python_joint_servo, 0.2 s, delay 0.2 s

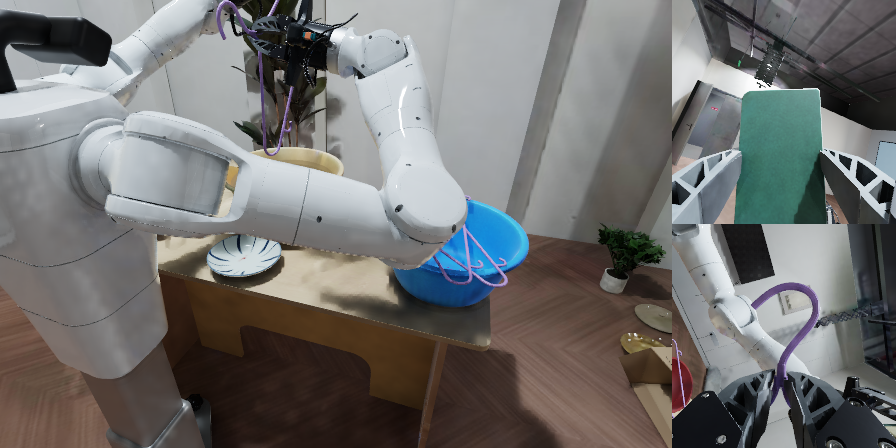R joints -34 -28 59 -103 51 -37 54, 376 -83 582, -3 99 14, 35 -12 93, 14. L joints -4 -77 -39 -38 -90 39 -62, 537 -62 712, -8 -93 36, -91 22 35, 58. Camera -286 -516 637, 79 33 -51, 38 -92 0
right.servo_j([-0.597, -0.490, 1.026, -1.792, 0.884, -0.648, 0.936])
right.gripper.move(0.014)
left.servo_j([-0.078, -1.352, -0.688, -0.661, -1.570, 0.689, -1.083])
left.gripper.move(0.058)

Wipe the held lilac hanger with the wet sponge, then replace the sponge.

right.gripper.move(0.000)
left.servo_j([0.022, -1.187, -0.673, -0.862, -1.556, 0.722, -1.049])
left.gripper.move(0.017)
